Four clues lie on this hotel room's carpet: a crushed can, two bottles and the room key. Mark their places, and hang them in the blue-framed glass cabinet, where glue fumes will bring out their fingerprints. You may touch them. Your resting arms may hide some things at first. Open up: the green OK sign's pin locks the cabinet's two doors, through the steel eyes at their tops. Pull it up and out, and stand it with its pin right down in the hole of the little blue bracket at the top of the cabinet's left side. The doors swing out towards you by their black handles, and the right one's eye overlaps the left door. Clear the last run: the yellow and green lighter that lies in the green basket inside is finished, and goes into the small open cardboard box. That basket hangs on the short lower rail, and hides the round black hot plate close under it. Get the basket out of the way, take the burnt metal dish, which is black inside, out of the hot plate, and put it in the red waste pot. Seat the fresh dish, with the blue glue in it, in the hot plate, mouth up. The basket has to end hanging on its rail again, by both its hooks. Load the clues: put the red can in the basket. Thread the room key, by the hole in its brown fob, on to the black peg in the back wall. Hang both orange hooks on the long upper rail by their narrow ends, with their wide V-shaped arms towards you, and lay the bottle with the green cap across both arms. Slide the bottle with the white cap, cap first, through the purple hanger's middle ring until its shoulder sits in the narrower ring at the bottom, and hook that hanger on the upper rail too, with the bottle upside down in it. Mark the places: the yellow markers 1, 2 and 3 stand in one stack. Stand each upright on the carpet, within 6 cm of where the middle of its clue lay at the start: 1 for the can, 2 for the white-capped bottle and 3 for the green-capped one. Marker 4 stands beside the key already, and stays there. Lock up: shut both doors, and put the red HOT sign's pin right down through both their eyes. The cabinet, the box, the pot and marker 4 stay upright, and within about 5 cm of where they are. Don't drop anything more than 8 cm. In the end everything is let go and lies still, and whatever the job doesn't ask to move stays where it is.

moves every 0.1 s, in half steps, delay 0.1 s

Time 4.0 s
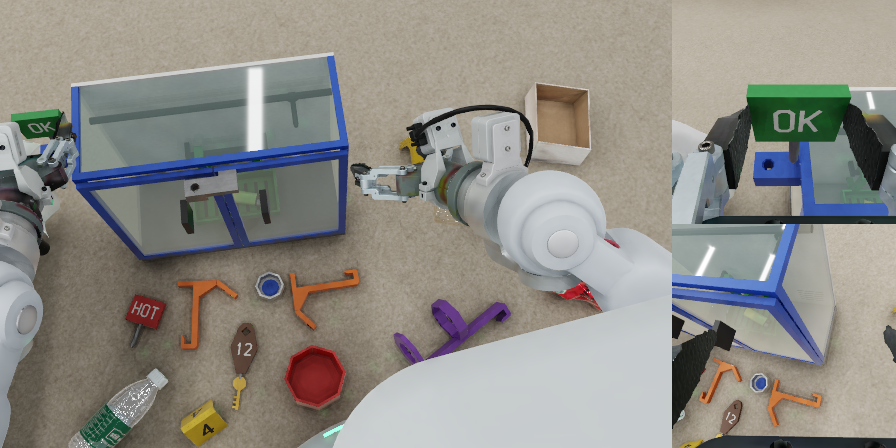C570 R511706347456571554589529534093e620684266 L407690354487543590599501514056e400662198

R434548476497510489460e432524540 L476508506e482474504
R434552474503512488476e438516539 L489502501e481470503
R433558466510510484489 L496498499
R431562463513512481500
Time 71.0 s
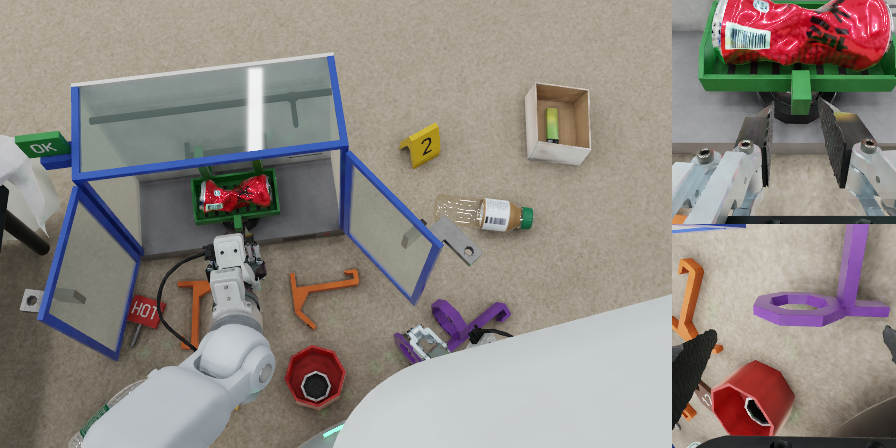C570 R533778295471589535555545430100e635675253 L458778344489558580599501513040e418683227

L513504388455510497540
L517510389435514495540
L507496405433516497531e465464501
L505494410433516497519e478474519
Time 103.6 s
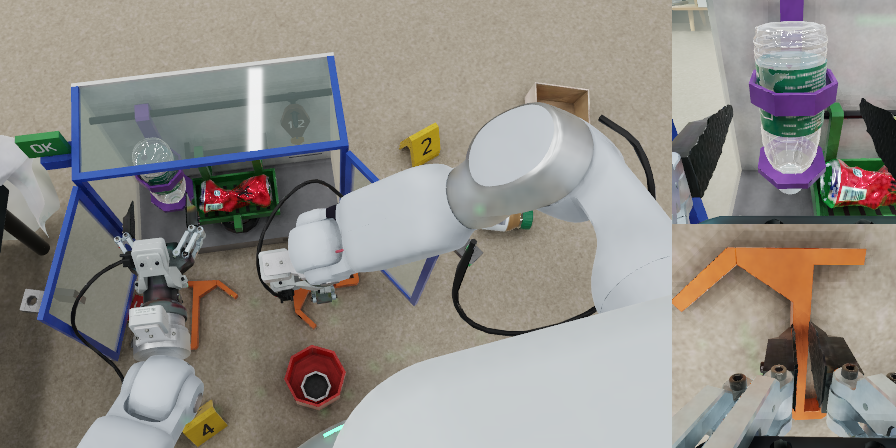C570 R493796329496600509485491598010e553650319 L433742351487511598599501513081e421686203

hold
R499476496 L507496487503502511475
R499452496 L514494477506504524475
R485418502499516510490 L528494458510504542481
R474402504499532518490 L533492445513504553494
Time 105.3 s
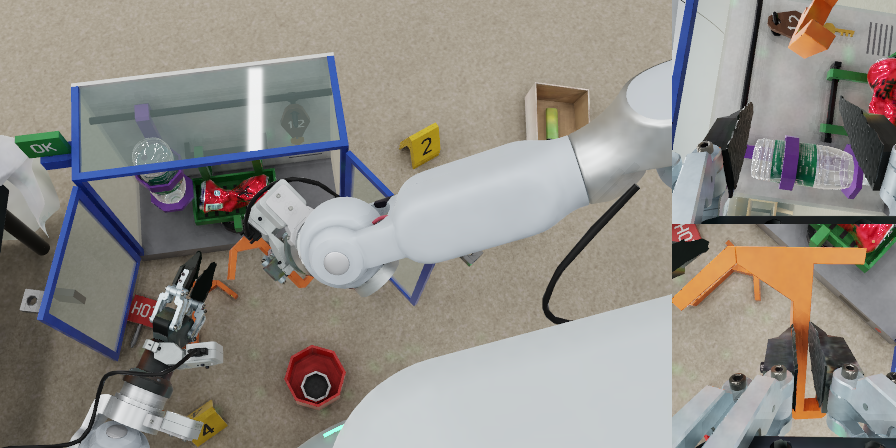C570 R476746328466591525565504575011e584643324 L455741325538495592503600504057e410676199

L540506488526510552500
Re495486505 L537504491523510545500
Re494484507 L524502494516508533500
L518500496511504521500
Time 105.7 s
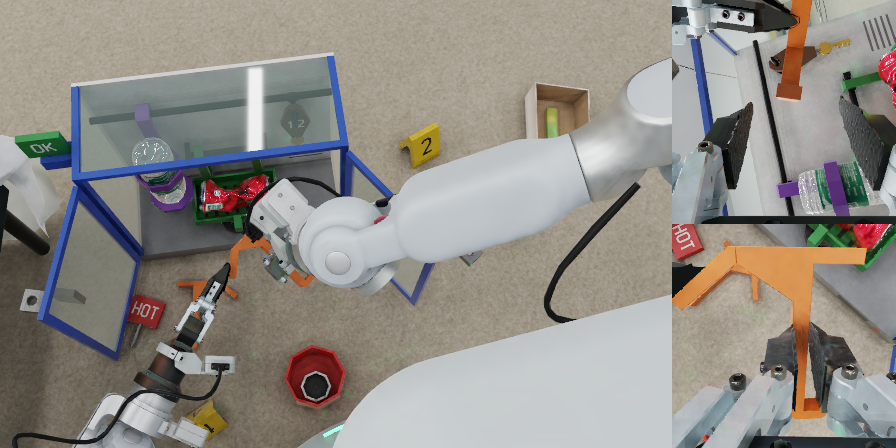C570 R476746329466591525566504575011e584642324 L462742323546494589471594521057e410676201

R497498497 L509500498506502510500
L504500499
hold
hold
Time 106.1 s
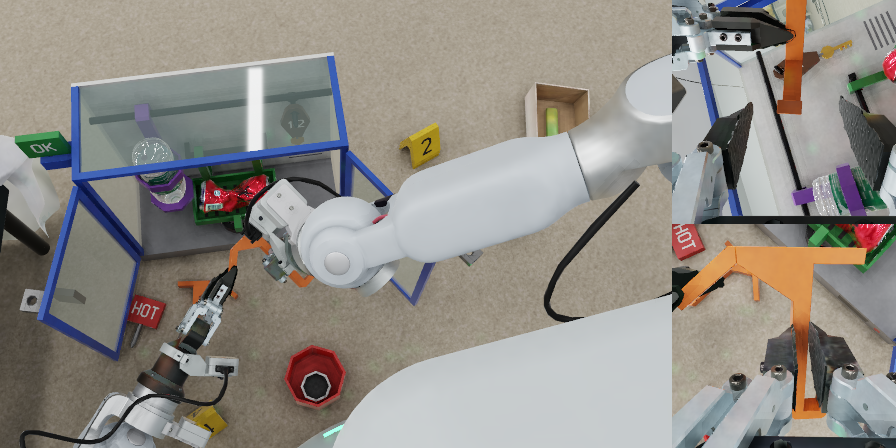C570 R476746328466591525565504575011e583641324 L463742322547494588467592523057e410676201

hold
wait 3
L509498515497498503472
L515498529497496505472
L519490538497496505479
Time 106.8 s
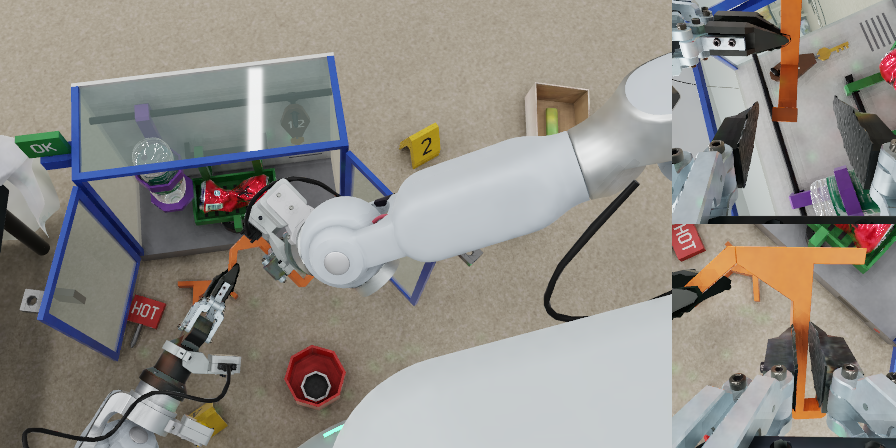C570 R476746328466591525566504575010e583641324 L464742325546497589465591521035e410676202

L518492540497498505494
L517490536498498506500
L515494531499498504500
L510496515498498501471
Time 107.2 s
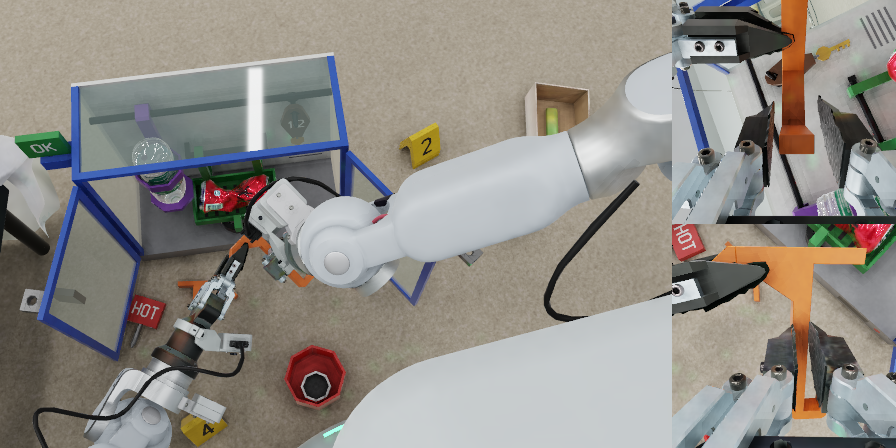C570 R476746328466591525566504575010e583641324 L468741332544500590462590519029e410677204

L505496505498498501471
L500498500500500500481
L500498500500500500487
L500500500500500500487
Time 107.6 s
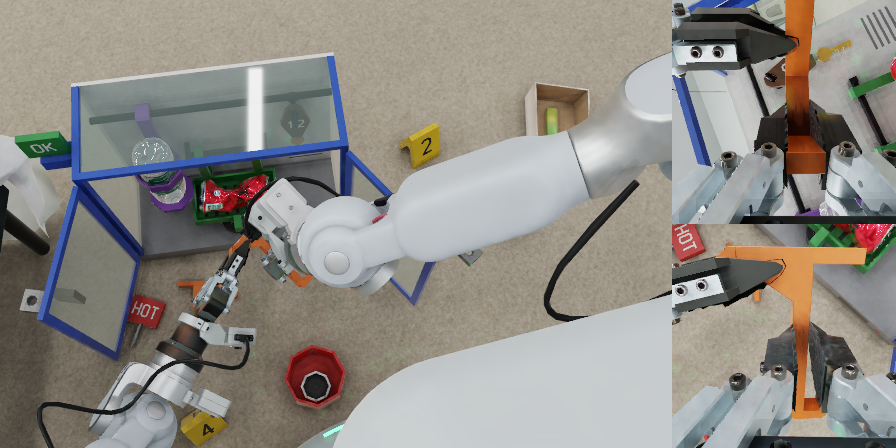C570 R476746328466591525565504575011e583641324 L468741333544501590461590518014e410677205

L500500500500500500487
hold
hold
R502500501500500500518
R502500501500500500518
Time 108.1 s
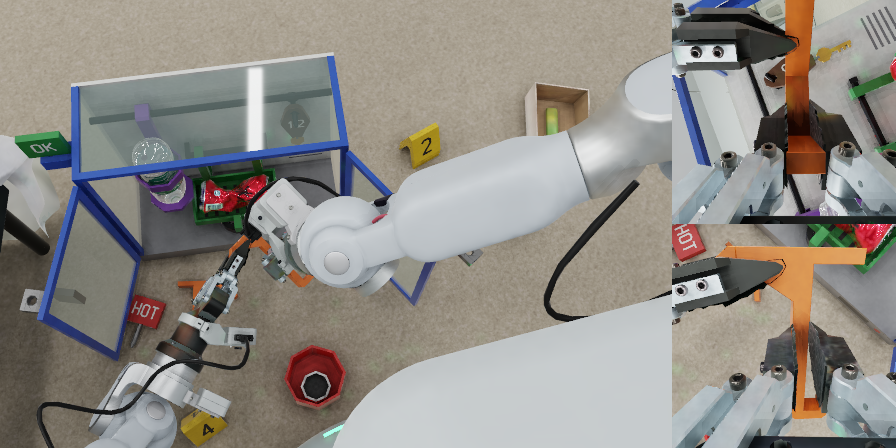C570 R476746328466591525565504575012e583641324 L468741333544501590461590518014e410677205

R500502500500500500516
R500502500500500500505
R510478494
R518454486
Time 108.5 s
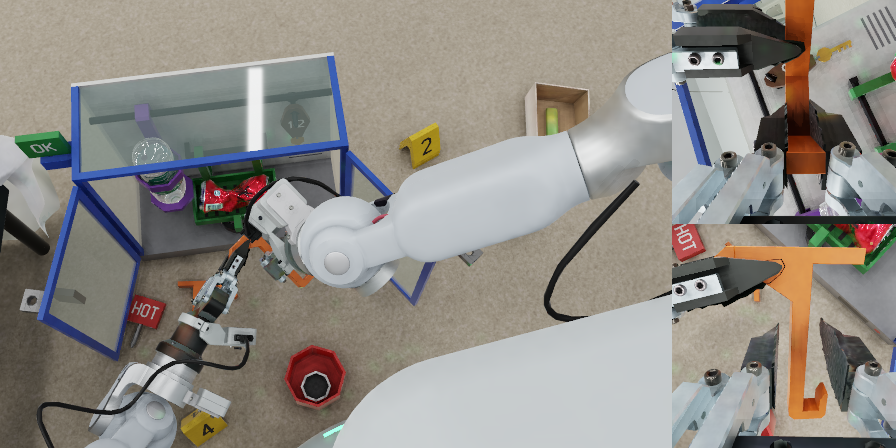C570 R477745328466591525566504575027e585640324 L468741333544501590461590518014e411677205

R535452478516486500528 L496500507497496487490
R548466467532470502529 L494500513494492476490
R570494446544458499521 L491500520490486460490
R577502442550452499506 L485502525487482449490
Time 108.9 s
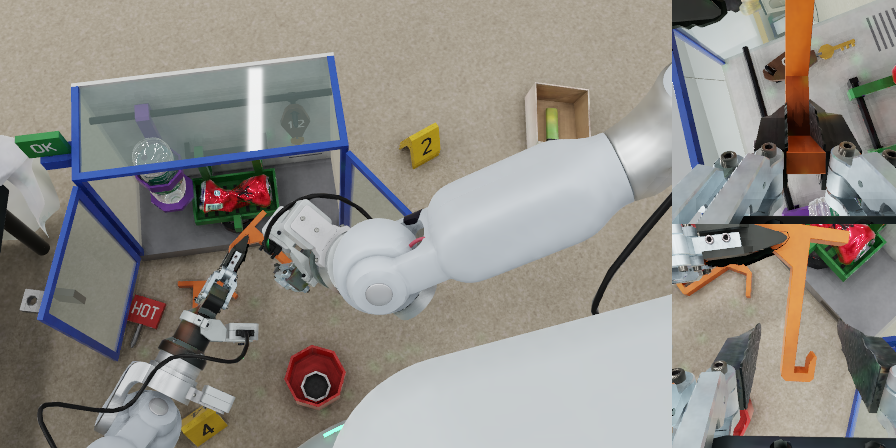C570 R485737324459583538551486585055e592636324 L467740335539498592477596512014e414680205

R581508435550450497500 L484502531485478440490
R584510439550450497500 L481502532483476438490
R584512441550452497500e543508485 L483502533484478436490
R589514445551452495500e540514484 L483502533484478436490
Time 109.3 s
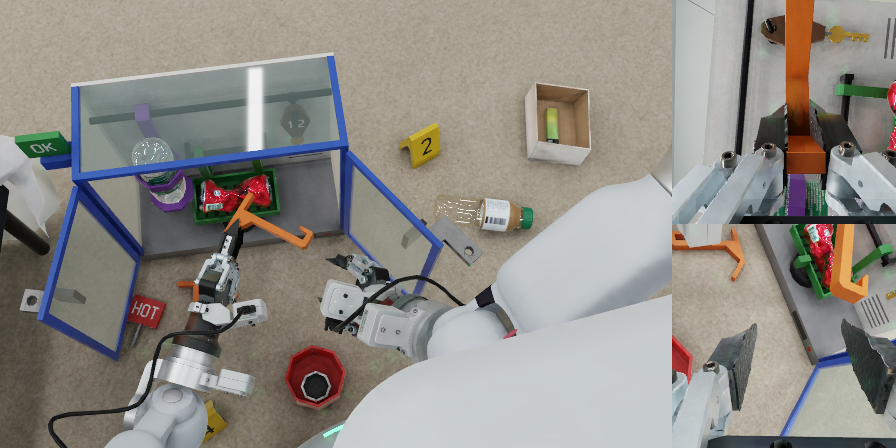C570 R499737314442564550520451585055e599636322 L464741342522495597520598500014e421686204

R590518443551454495500 L483500533484478436490
R588518447553454495500 L487498532484478434490
R581520453547458494500 L487498534484478434490
R572518461541462494500e529514483 L487498534484478434490
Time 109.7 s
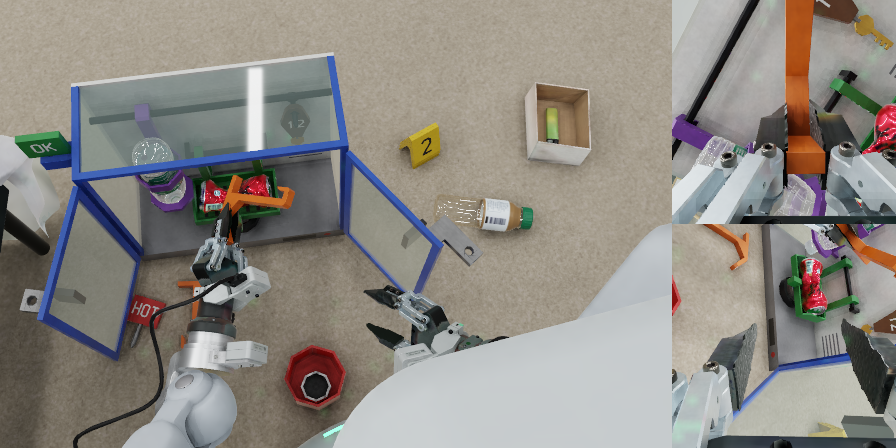C570 R514737304426546549494422563055e604638320 L460742349504501600563577496014e429691203

R550512474530472497500e538510481 L485496533484478436490
R543514486521484497500 L487494534484478436490
R520506495511492499500 L487492534486478436490
R509504498e524500488 L487492534486478434490
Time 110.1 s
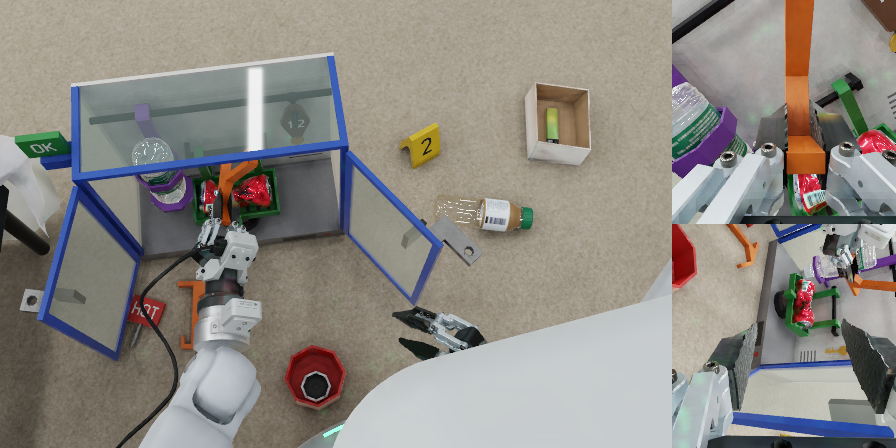C570 R521739299419539544485414548055e609640317 L457742356491515599592540502014e437695203

Re531500485 L488494530486480443490
R501498504 L489492526490482450490e540516504
L492492521493488463490e532512504
L494494513494492476490
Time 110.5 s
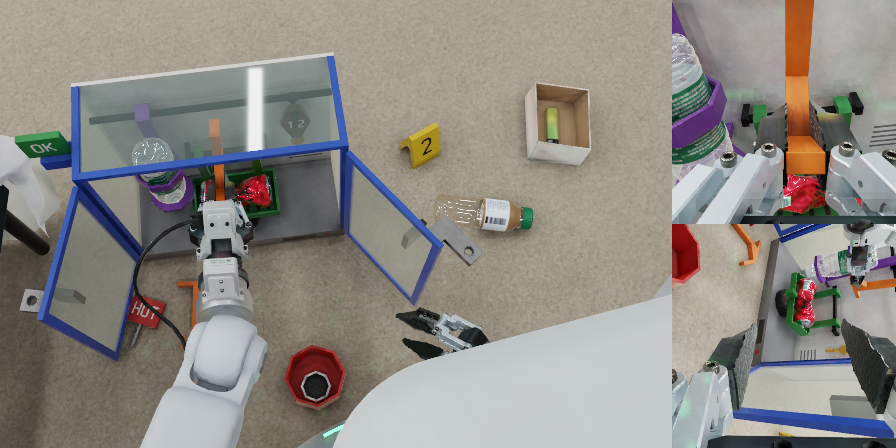C570 R521739299420539544484414548055e612640316 L455742361487527595599505512014e443697204

Re515502491 L496496507497496489490
Re515502491 L501496502
hold
hold
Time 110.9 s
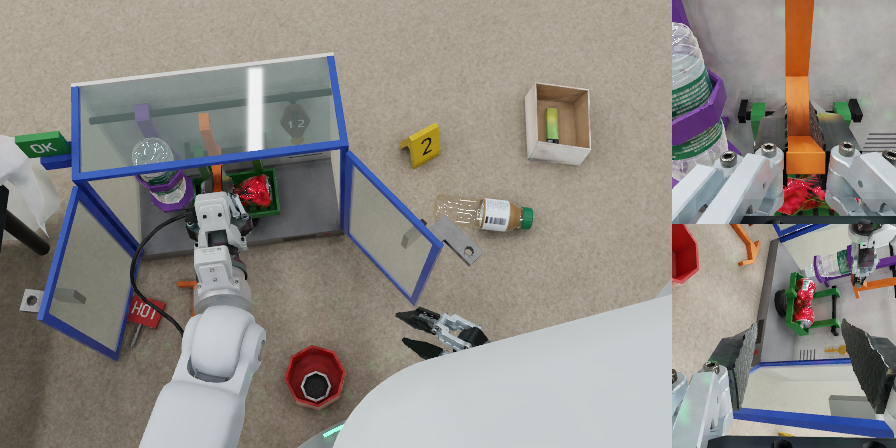C570 R521739300419539545485414548055e613640315 L455742361486529595599501514014e446698205

hold
L500498516
L496498530
L494498538
L494500538
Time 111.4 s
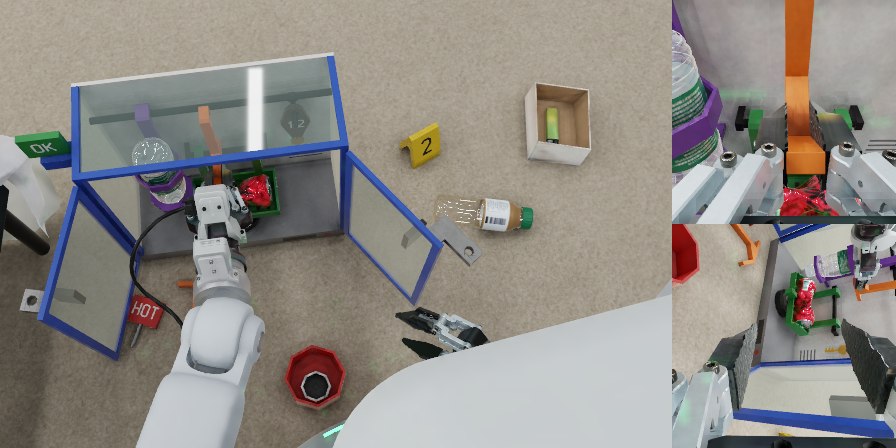C570 R521739300419539544484414548055e613640315 L454742366486529595599501514014e446699208

L495500536
L495500534e487498534
L497508520e485496525
L498514508502500501490
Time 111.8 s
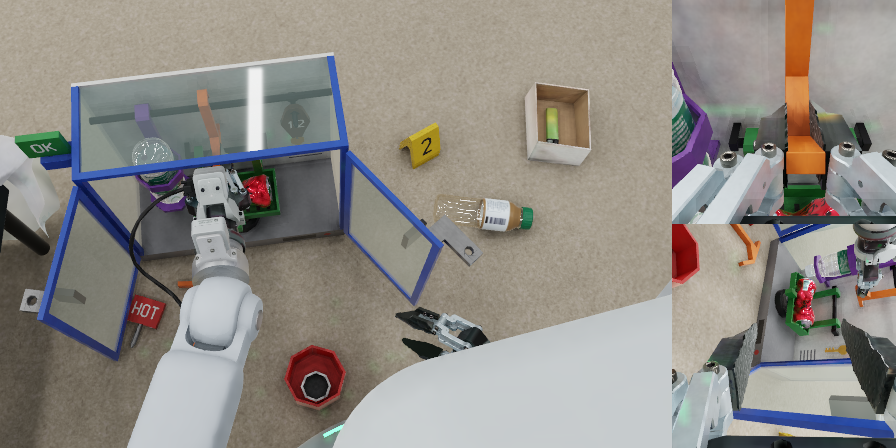C570 R521739300419539544484414548055e613640315 L453742372487529595599500514014e445699214

L499520502
L499522502502500501490
L501518502
L499522502e491496512
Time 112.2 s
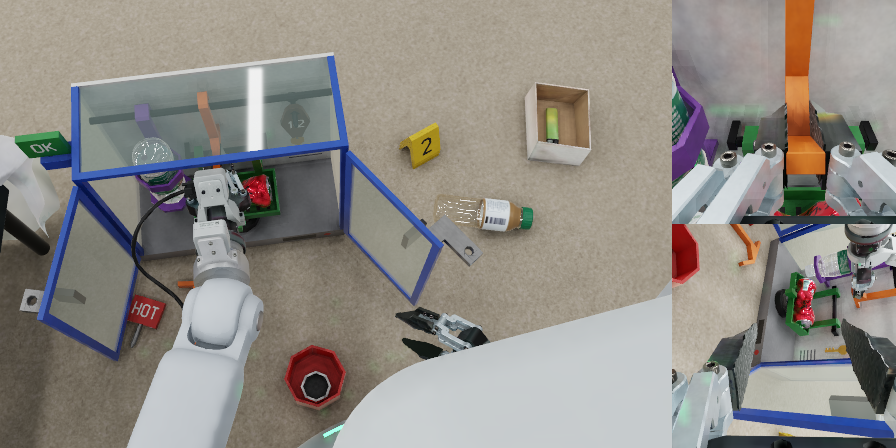C570 R521739300419539544484414548055e613640315 L453745372486527595599500514014e445699215

L501512502e489496510
L499504502
hold
hold
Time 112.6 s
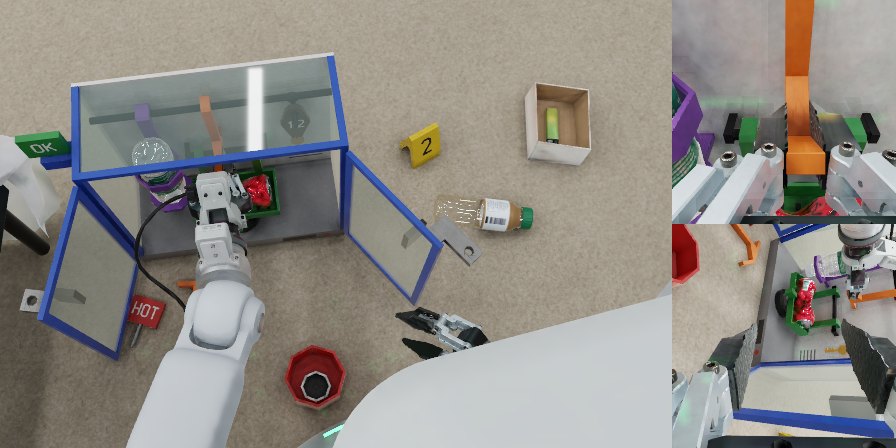C570 R521739300419539544484414548055e613640315 L453747372486527595599500514014e444698216

hold
L498502501502500501517
L498502501502500501517
L500502500500502500515
L502498501500502500505
L502498478
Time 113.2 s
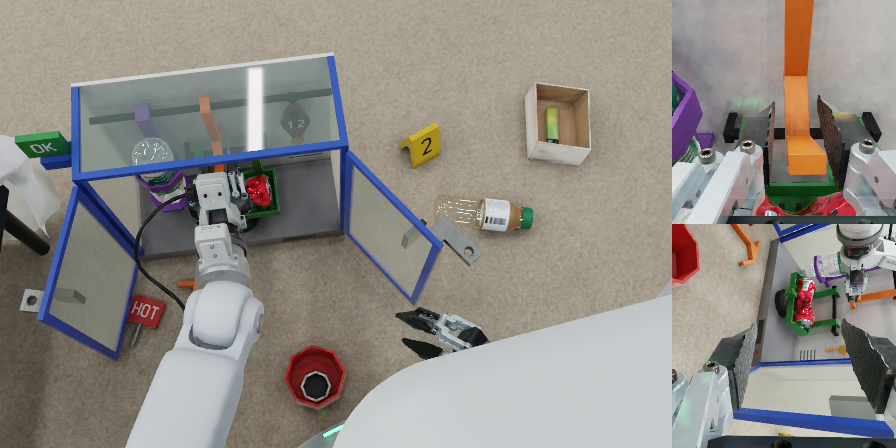C570 R521739300419539544484414548055e613640315 L453747372487527595599500513029e444698215

L505498456
L510502422e478490434
L515498403e476484417
L508520390486502498540
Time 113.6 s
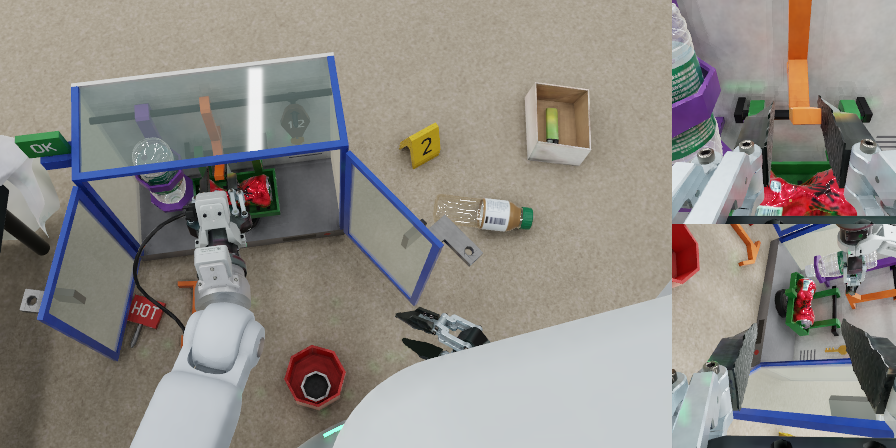C570 R521739300419539544484414548055e613640315 L454746359486527595599501514029e440696206

L498540390472506497540
L475556398459506498530
L467566404453508498512
L466568410451510497500
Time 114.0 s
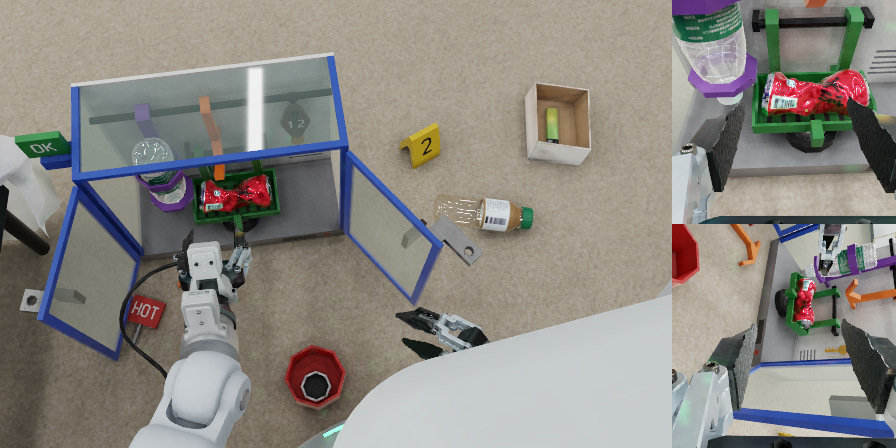C570 R521739300419539544484414548055e613640315 L451759338491552585600502509069e432690194

L462572407449510497500
L462570409449508497500
L461570411449508497500
L466560427457506497500
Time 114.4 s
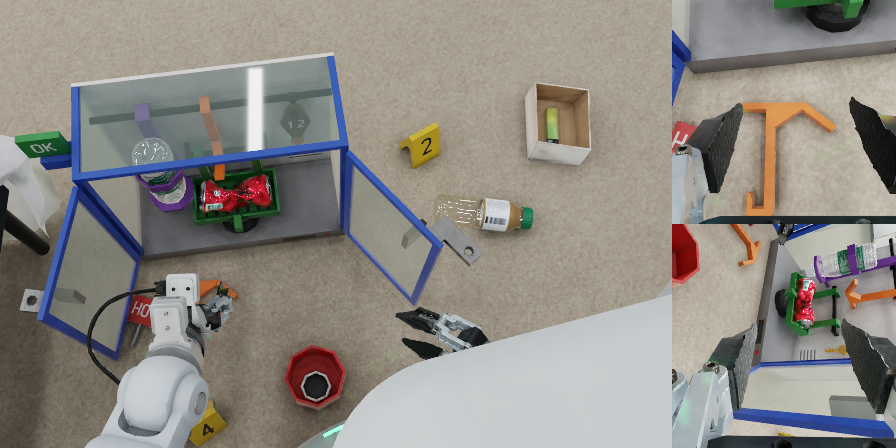C570 R521739300419539544484414548055e613640315 L444775318498581559600502502069e423684192

L464552439463506499500
L477542453472504497500e454474531
L480528468482502499500e447468536
L488514484491502502500
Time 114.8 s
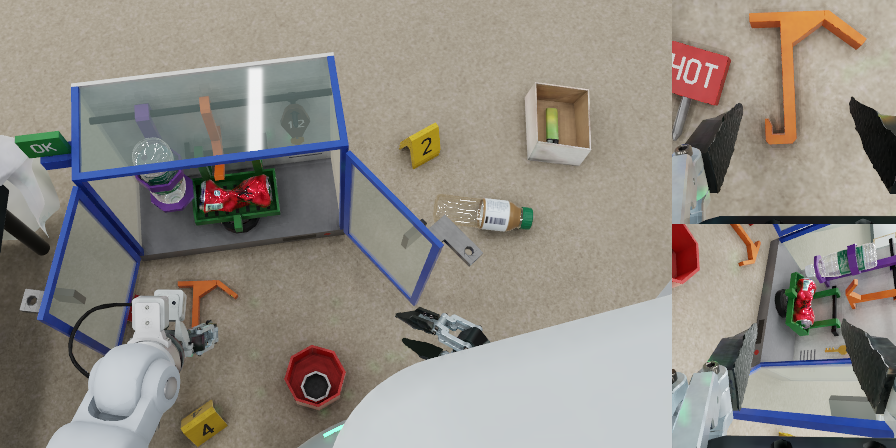C570 R521739300419539544484414548055e613640315 L439783308500591541600500499069e417681196

L497506495
hold
hold
hold
L500520506500498500461
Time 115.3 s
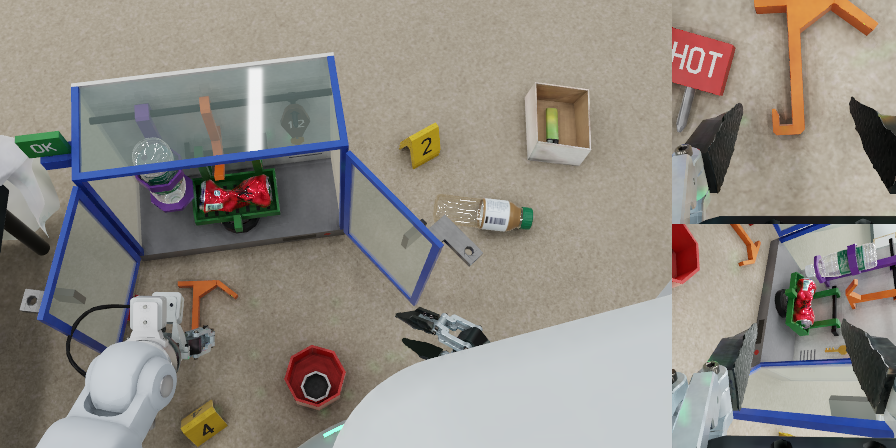C570 R521739300419539544484414548055e613640315 L439783308500592540600500498069e415680198

L504538516500494500461
L508548519500494500470
L503550519500494500489e501508544
L497544518e488498546
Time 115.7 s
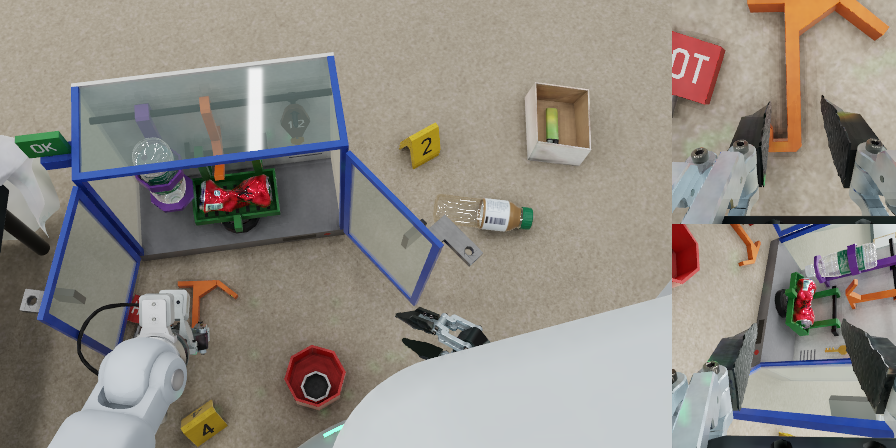C570 R521739300419539544484414548055e613640315 L441792311500591541600499503031e417683202

L492536514
L494518507499500502469
L501506502500500500469
L501500502500500500480e484488512
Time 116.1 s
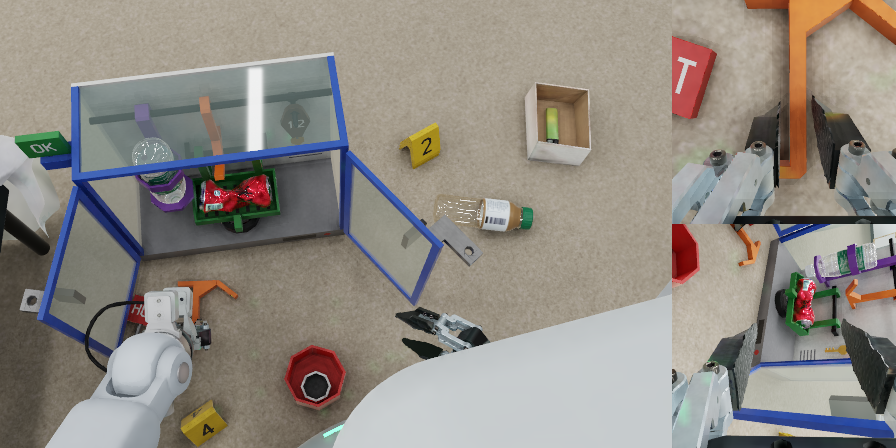C570 R521739300419539544484414548055e613640315 L440796313499592540600500503010e416683208

L499500502500500500491e484488512
L498500499499502502491
L500500500500500500491
hold
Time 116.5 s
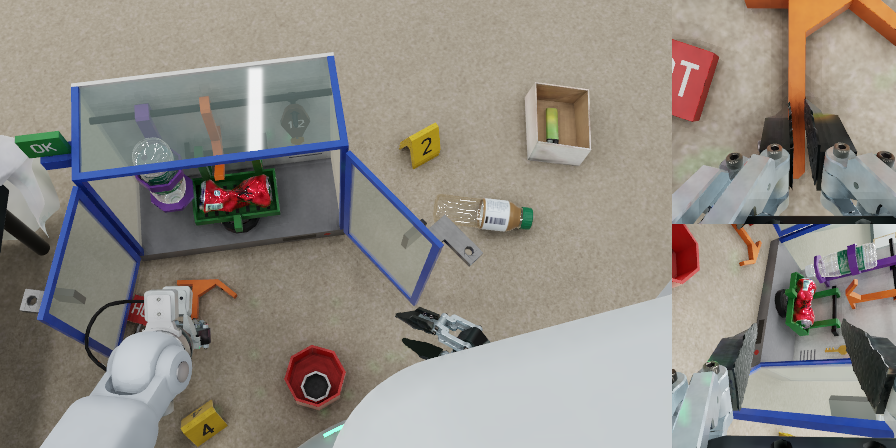C570 R521739300419539544484414548055e613640315 L439796313498592540600501503010e415682209

hold
hold
hold
hold
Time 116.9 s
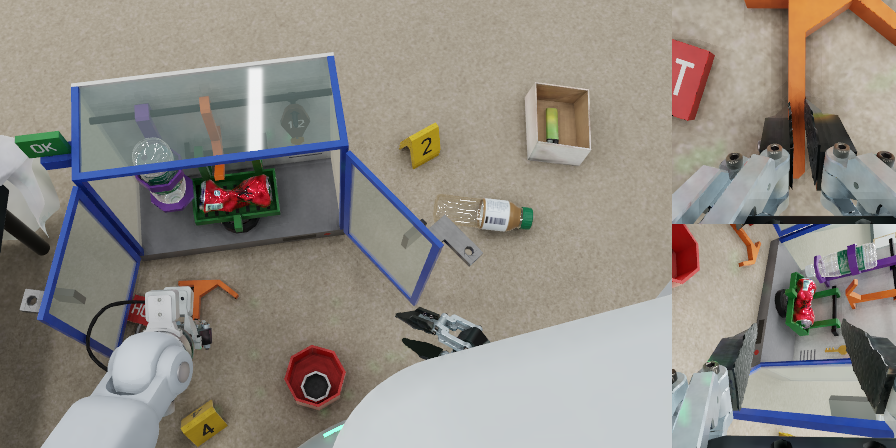C570 R521739300419539544484414548055e613640315 L440796313499592540600500503010e415681209

hold
R479512511 L498474499
R457522524 L498448499
R423534542 L523420500495506497491
R403542553 L550406497486512490491e446448533
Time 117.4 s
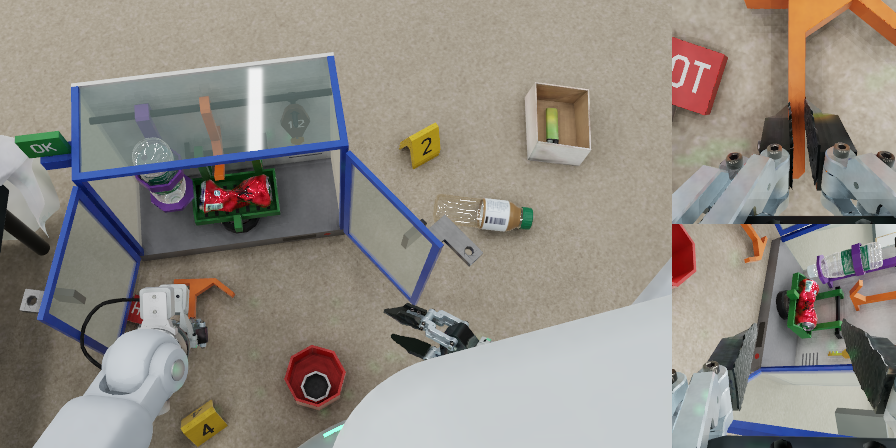C570 R514743304420540544484414549055e608643316 L440788311499593537600500502010e410676212

R398542556e447542505 L583398499477520484491e408396606
R405540554e452540500 L591398499471528484491
R432532540 L599400493469532486491
R449520530 L593402492469530486491
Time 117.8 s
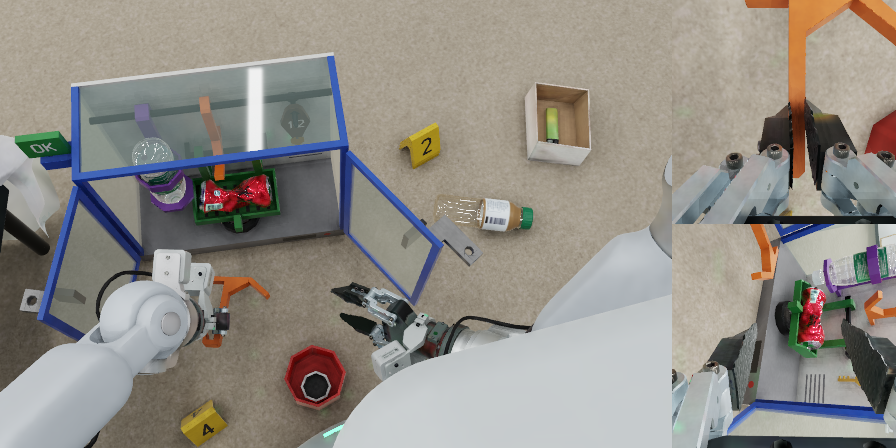C570 R496751313419539544484414548055e599650317 L460769308518597515598484490010e399656233

R477512515 L580410494472528488491
R490502506 L567420497476526490491e529344659
L542446497483518493491e536380615
L518464503488512499491
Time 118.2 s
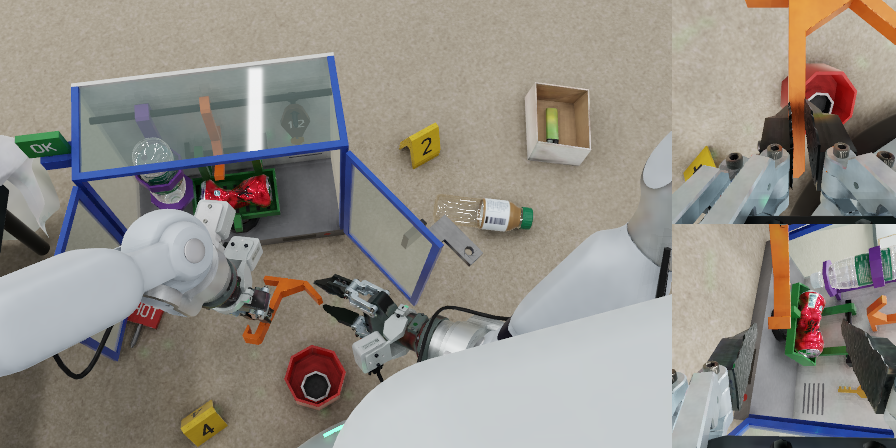C570 R493752315419539545484413548055e596651318 L476754306528596494593471478010e399631260

L506486500494506500491
L503494505
hold
hold
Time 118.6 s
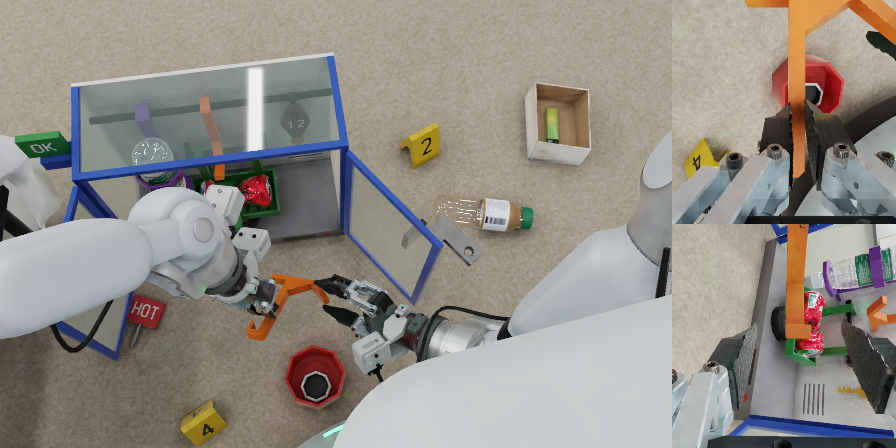C570 R493752315419539544484414548055e596652318 L477752306528596491593471476010e402624267

hold
R488508507502500501473
R476514514502500501473
R468518519500500500479
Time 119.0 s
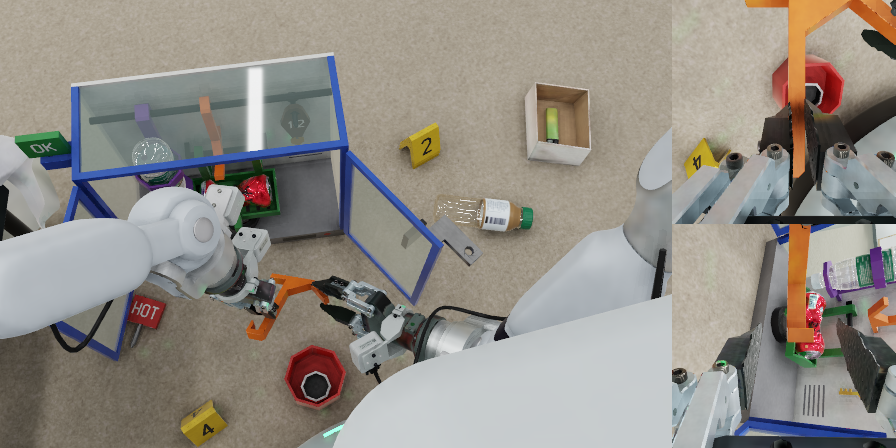C570 R491754316419539545484413547034e594653318 L477752306528596491593471476010e402624267

R468516520500500500494
R471514517
R475514516
R487508509499500502471
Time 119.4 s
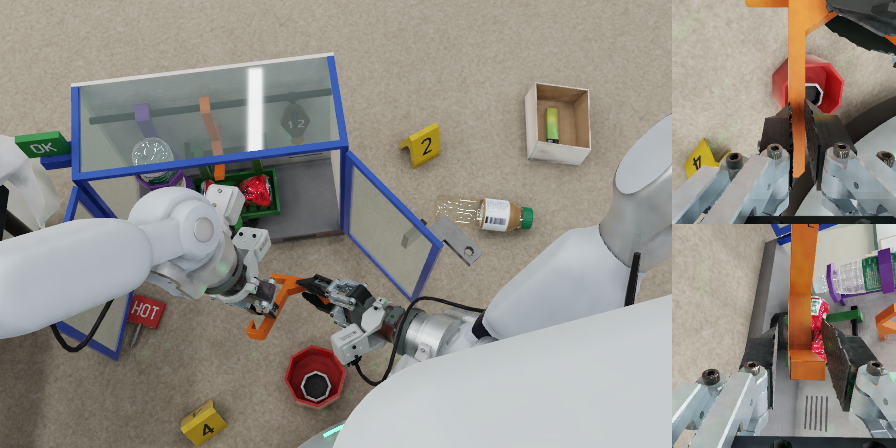C570 R485757319419539544484413548028e590655318 L477752306528596491593471476010e402624267

R497502505499500502471
R502500501500500500481
R502500501500500500487
R502500501500500500487
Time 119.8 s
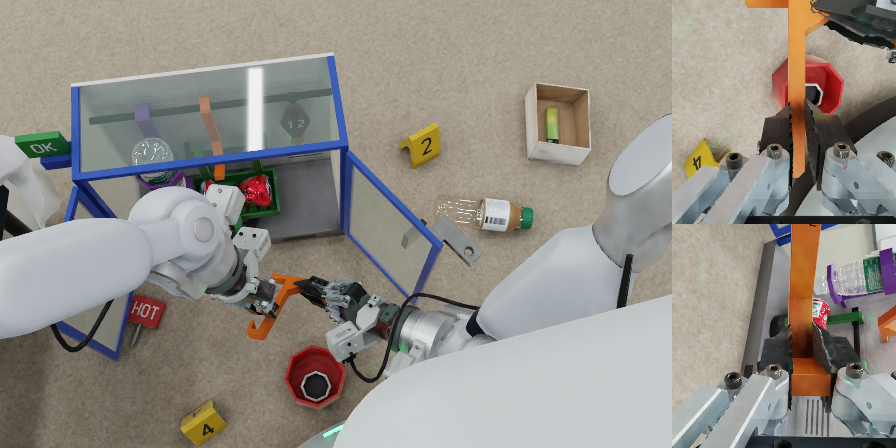C570 R484757320419538544485413548014e589655318 L477752306528596491593471476010e402624267

R502500501500500500487
L500500500500500500518
L500500500500500500518
L500500500500500500515e513472520
L499500498500500500505e518462527
L486478498
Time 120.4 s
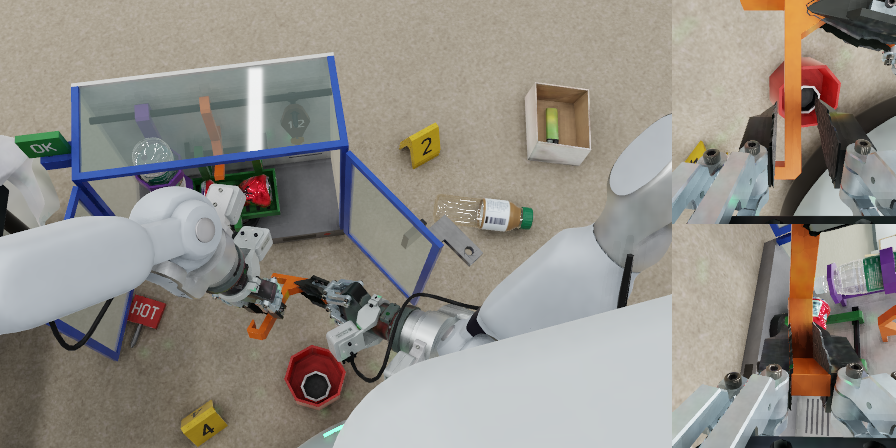C570 R484757320419539544485413548014e589655318 L477752306528596491593471476026e402621267

L484456500
L461460492520502501540
L440478476539506502540e449444420
R496496514496510509490 L426502437551510503540e434464375
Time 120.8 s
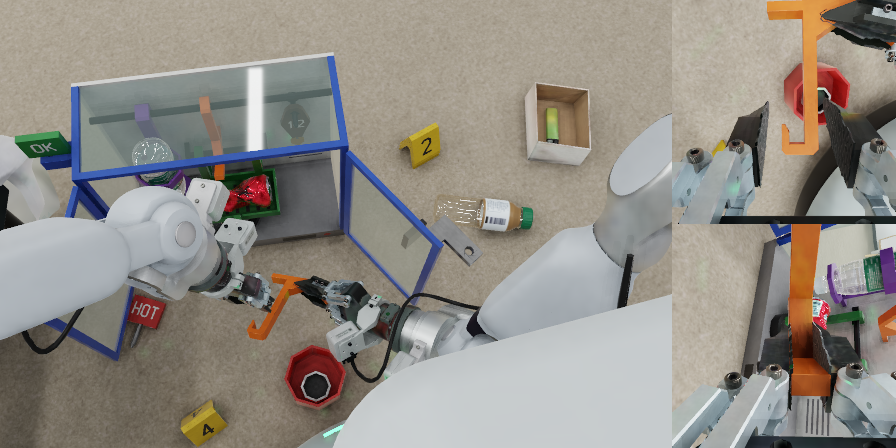C570 R484757320419539544485413548014e590656317 L468746307526596505593477471055e396615257

R493490527491522518490 L420512427561514504540
R490484545484536529490 L429518417554510500535
R489480557478544536490 L444518421544510497522
R486478569477550541490 L463516443532508498509
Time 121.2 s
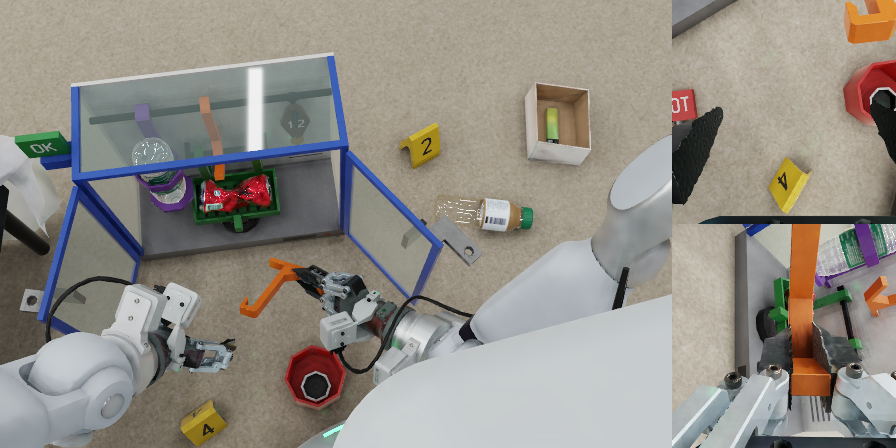C570 R483754327424530558512419558014e591663312 L451747298524586544590497456099e386614231

R485476573476554545490 L475516454519504499500
R482476570473554547490e493570442 L492508477509502498500e497508466
R484476570473554547490e487568441 L500508484e498506483
R489476574473556547490 L510502492
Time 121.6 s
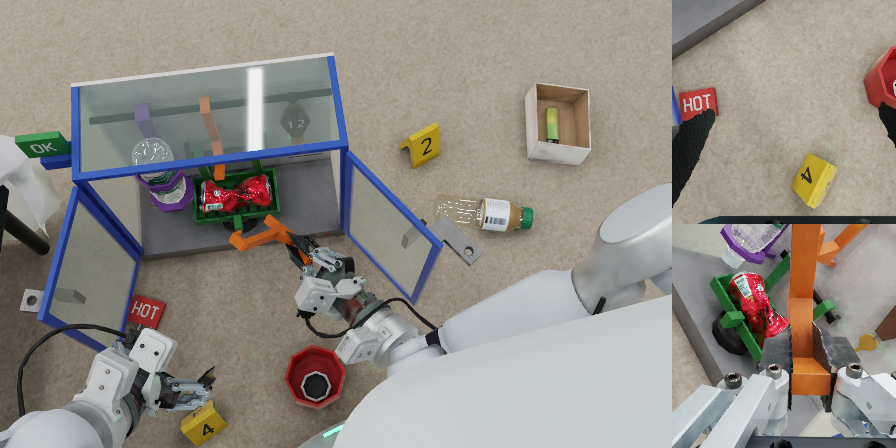C570 R480750341442521579558442558014e589675303 L447749293524582552589502455100e384616219

R485476573474556545490 L512502493
R484474570474554545490 L511502490
R486474571475554547490e446550444 L511502490
R489478565477550541490e447546443 L507500496
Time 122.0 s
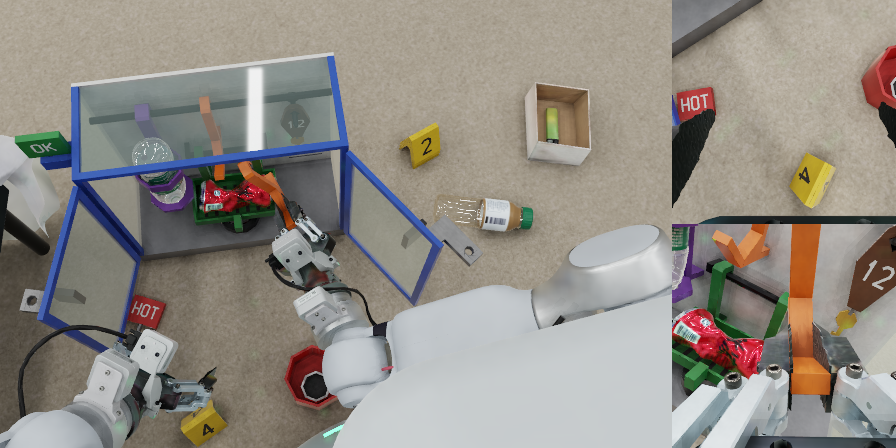C570 R477744355468522592590476537014e580684295 L448749292525582551589501455100e384616219

R493488556478546536490 L506500500
R495488542485534527490 L504498499
R496492530489524518490 L501500498
R502498515494512509490
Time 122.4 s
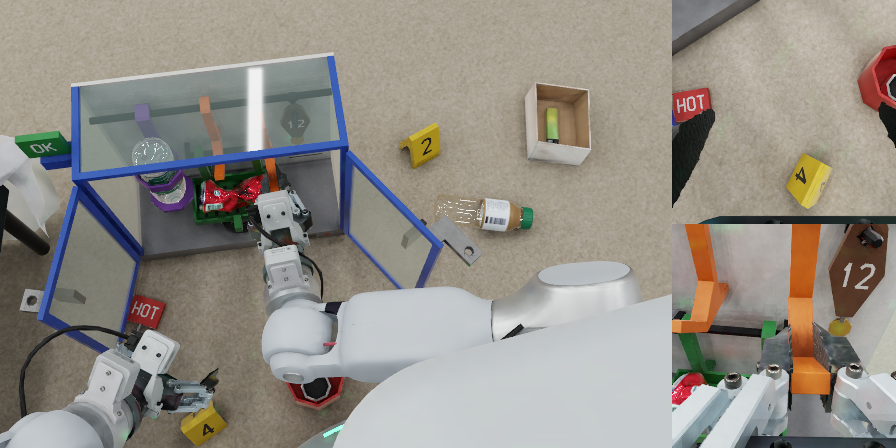C570 R476742364486529595599498515014e572689288 L448749292526582551589500454100e384616219

R501500504e497508487
Re501508488
R502504499
hold
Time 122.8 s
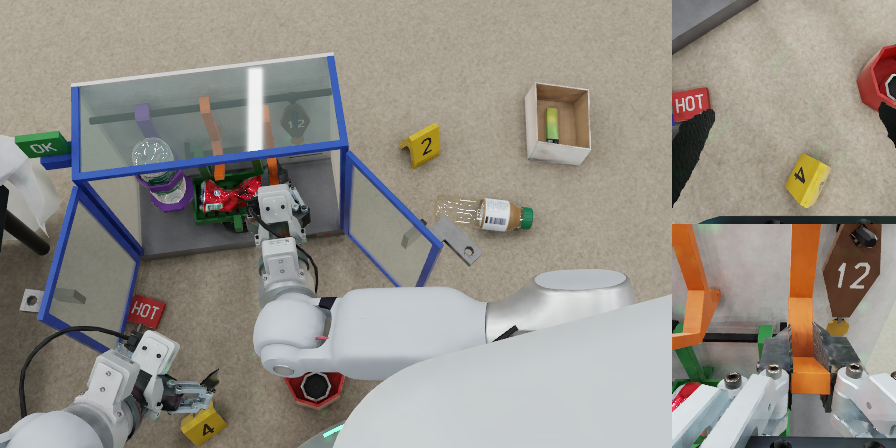C570 R476742364487530595599500514014e570690287 L448749292526582551589500454100e384616219

hold
R498500514
R495500528
R496496538
R496496538
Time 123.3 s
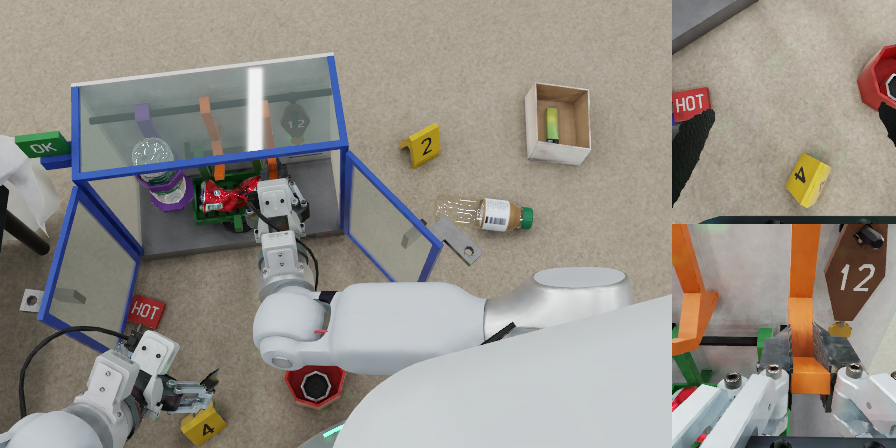C570 R475742368487530594599500514014e570689288 L448749292526582551589500454100e384616219

R497496534
R496496532
R497504520e489504493
R499512510e489506489
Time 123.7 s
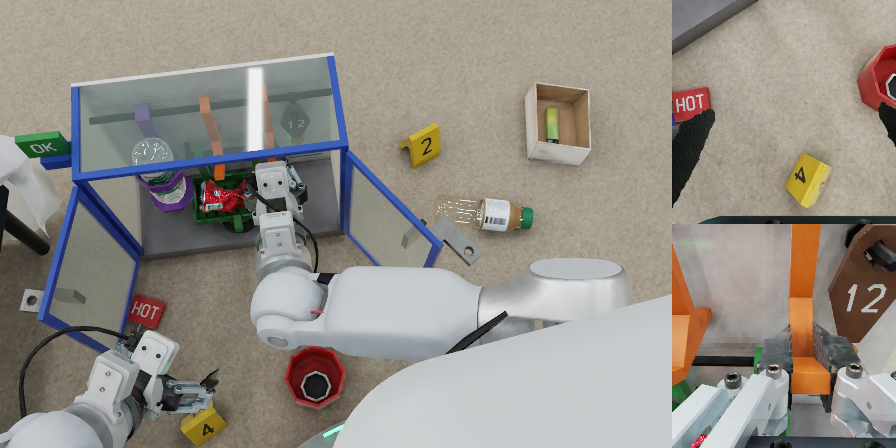C570 R474741374487529595599500514014e568688289 L448749292526582551589500454100e384616219

R502524501501502498490
R502522501
R500522500502500499490
R502520501
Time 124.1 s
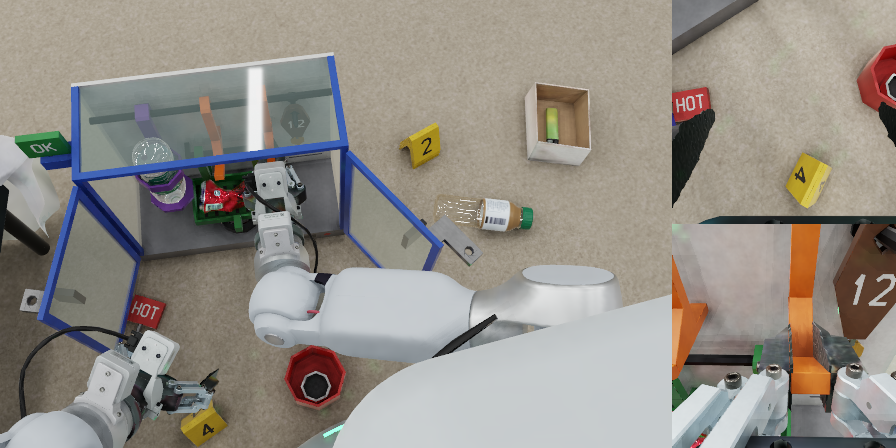C570 R474745375487528595599500513014e566689287 L448749292526582551589500454100e384616219

R502514501
R500506500
hold
hold
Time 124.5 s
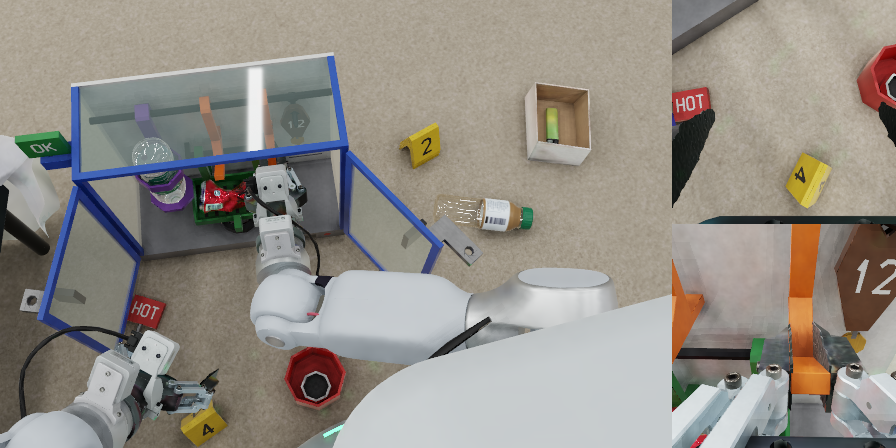C570 R474747375488528595599499513014e565689287 L448749292526582551589500454100e384616219

hold
R500502500502500501517
R500500500502500501517
R501502498500500500515
R499502498500500500505
R503500472
